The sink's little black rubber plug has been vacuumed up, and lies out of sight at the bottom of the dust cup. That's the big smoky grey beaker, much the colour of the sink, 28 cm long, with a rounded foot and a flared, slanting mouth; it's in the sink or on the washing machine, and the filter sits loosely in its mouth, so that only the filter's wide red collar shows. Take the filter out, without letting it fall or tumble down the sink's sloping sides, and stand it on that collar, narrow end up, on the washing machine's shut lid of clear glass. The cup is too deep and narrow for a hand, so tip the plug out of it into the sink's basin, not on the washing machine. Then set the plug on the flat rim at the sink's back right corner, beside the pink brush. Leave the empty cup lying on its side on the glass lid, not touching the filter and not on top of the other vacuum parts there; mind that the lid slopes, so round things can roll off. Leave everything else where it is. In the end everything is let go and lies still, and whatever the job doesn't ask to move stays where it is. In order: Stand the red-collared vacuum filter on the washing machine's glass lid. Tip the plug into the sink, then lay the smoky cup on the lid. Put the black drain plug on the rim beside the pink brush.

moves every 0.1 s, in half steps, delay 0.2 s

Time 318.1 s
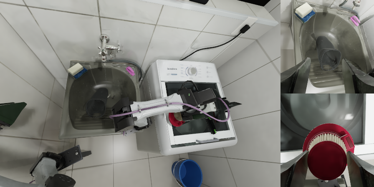C562 R600643293564577502504499400059 L415612286521525594589455492049

R570494476495520476490
R566490477495520476490
R560488479495518478490
R556486478495518478490
R554486477496518480490
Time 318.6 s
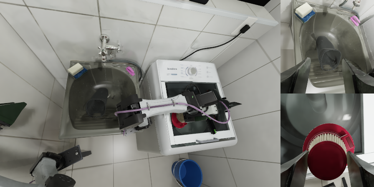C562 R605647292566575498500498400059 L415612286521525594589455492049

R552488478496518480490
R550490478496518480490
R546486479496518480490
R542480481496516480490
R540476481498516480490
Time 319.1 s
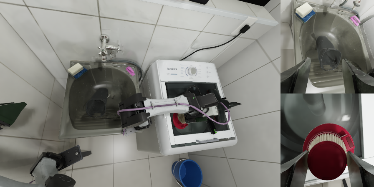C562 R608650291566575496498497400059 L415613286521525594589455492049

R538478482498516482490
R536478482497516482490
R534478483497514482490
R531480486497512484490
R526482490498510486490
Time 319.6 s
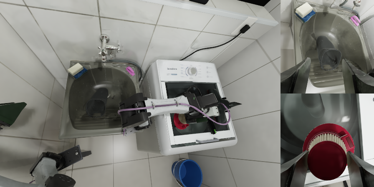C562 R610650290567574495496497400059 L415613286521525594589455492049

R519488494499506490490
R510492497
R504496499
hold
hold
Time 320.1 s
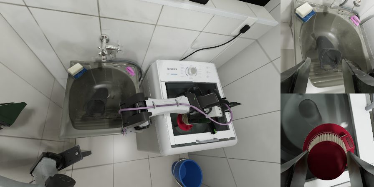C562 R614647289572569490490496401059 L415613286521525594589455492049

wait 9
R499506503
R497512503
R499514503
R501512504
R506506505
R506504505
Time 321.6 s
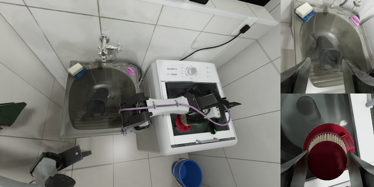C562 R612650288570570490490495401059 L415613286521525594589455492049

R506504506
R506504506503498495490
R506504506
R502510506
R500500500500500500490
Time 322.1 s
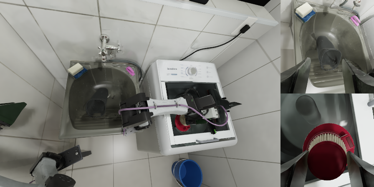C562 R613653288571570490490496401059 L415613286521525594589455492049

R500500500
hold
hold
R498500501501500502514
R498500501500500500514
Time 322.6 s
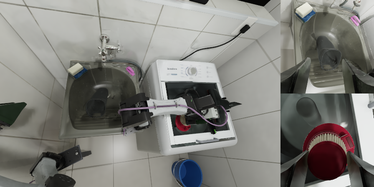C562 R613653288572569490490496401059 L415613286521525594589455492049

R498500501500500500512
hold
hold
hold
R469464508
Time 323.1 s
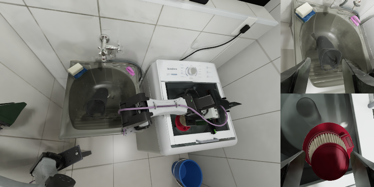C562 R613653288572569490490496401072 L415613286521525594589455492049

R439428513498498501500
R426416531493488498500
R427424548488480495500
R436464543484482501500
R440490544478480505500
R445492546475476500500
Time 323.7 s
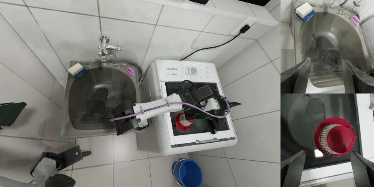C562 R604640297576565498502494400072 L415613286521525594589455492049

R460486533480482496500
R460478531481480491500
R459476536478478490500
R447474552476466489500
R447474550476466489500
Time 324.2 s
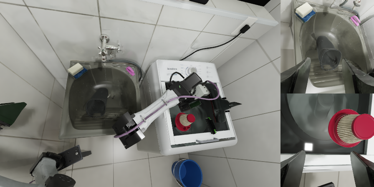C562 R596640307575566503520482404072 L415613286521525594589455492049

R447480539474466489500
R448482535474466489500
R447488533472466490500
R447488531471464488500
R446490527471462486500
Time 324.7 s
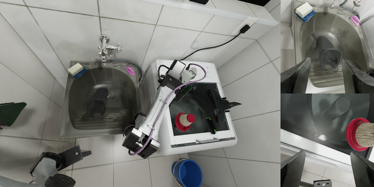C562 R584637321576562520547469417072 L415613286521525594589455492049

R445492526471462486500
R444494522471460486500
R445494519470460484500
R444496515469458482500
R443498512471458482500
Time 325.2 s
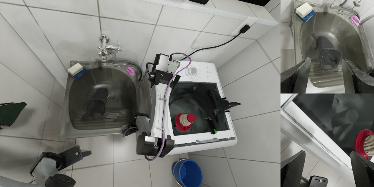C562 R570636330571562535567458439072 L415613286521525594589455492049

R440500508471458482500
R441500506473458479500
R438504503472456477500
R439504500474456477500
R438508496476456476500
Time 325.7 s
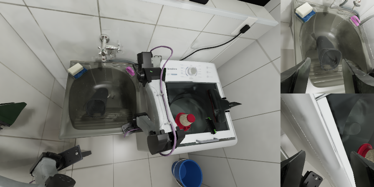C562 R555638336561563548579447469072 L415613286521525594589455492049

R437512494475458474500
R434518491475458472500
R433522487474458470500
R434524483476460470500
R437526480478462471500
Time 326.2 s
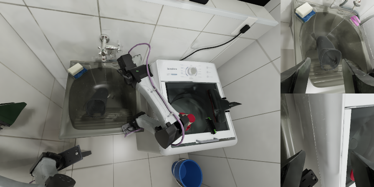C562 R536641338547565560578438506072 L415613286521525594589455492049

R463518482484476476500
R464520480483478474500
R457524478483474472500
R461522481483476474500
R458522480484476476500
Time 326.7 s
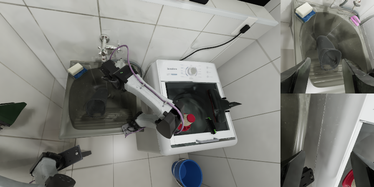C562 R522646336539567563568433530072 L415613286521525594589455492049

R453524477484474476500
R451522478485474478500
R446526475482474476500
R442528474483474478500
R442528474481474479500
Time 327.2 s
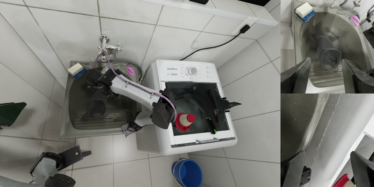C562 R511652334535568564554429545072 L415613286521525594589455492049

R440532470480474477500
R437534472478474477500
R434534470478474477500
R434538468478474477500
R433540466478472476500
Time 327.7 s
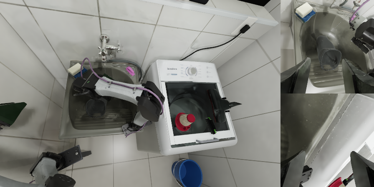C562 R498658330531571563539430560072 L415613286521525594589455492049

R433542466476472476500
R434546464475472474500
R434546464475474474500
R438544463475474474500
R459534469480480477500
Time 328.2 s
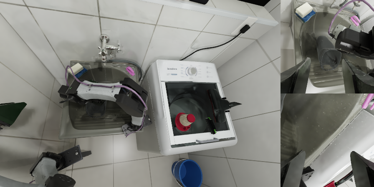C562 R483667325528576559523435573072 L415613286521525594589455492049

R470530472480482477500
R477526474482484476500
R477526474482486476500
R485524473484486476500
R494518475486488475500
